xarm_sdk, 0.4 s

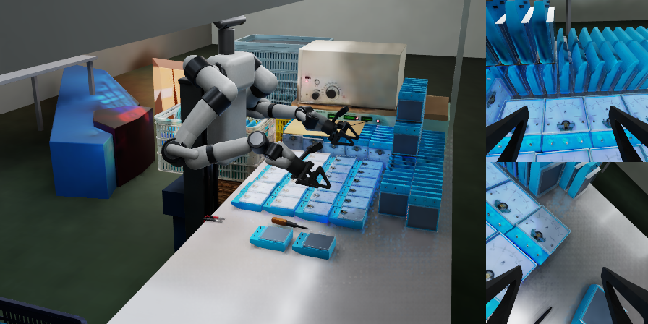R 490 -174 152, 70 38 -61, 67 -66 35, 89. L 442 303 166, 93 9 -36, 9 -100 0, 89. Base. Camera 1065 -1743 835, -46 82 -34, 87 48 0
right.set_servo_cartesian([490.2, -173.6, 151.6, 150.3, -45.6, 67.5])
right.set_gripper_position(844)
left.set_servo_cartesian([441.6, 303.3, 165.6, 179.9, -68.7, 5.4])
left.set_gripper_position(843)
base.move(0.0, 0.0, 0.0)

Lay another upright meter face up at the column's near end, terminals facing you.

right.set_servo_cartesian([524.2, -132.8, 158.9, 158.2, -46.9, 53.9])
right.set_gripper_position(850)
left.set_servo_cartesian([441.7, 303.3, 165.5, 180.1, -68.6, 5.2])
